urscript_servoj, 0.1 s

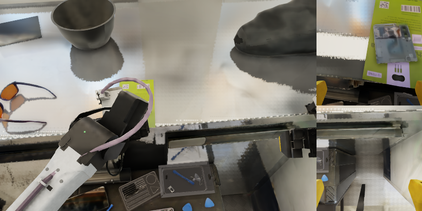R joints -12 76 98 -83 -6 -10, 274 -350 324, 50 0 -87, 0 -100 0, 94. L joints -39 97 103 -62 -29 -39, 373 111 296, 69 7 -72, 15 -99 5, 94. Camera 9 26 865, 59 -3 -81, -6 -100 0
servoj([-0.2100, 1.3190, 1.7164, -1.4562, -0.0962, -0.1742]) # right
rq_move(0) # right
servoj([-0.6800, 1.6931, 1.8062, -1.0782, -0.5013, -0.6839]) # left
rq_move(0) # left

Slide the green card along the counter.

servoj([-0.6909, 1.7637, 1.8819, -1.0593, -0.5438, -0.7042]) # left
